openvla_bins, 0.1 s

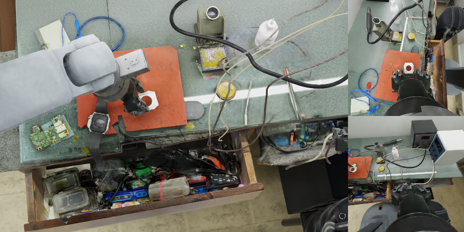R 348 29 1021, -3 -21 98, 100 -6 2, 20. L -67 -36 1133, 29 17 94, 29 92 -25, 47. Camera 1132, 0 -27 -96

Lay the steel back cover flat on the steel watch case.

128 128 128 128 128 128 49 119 132 126 127 121 105 93
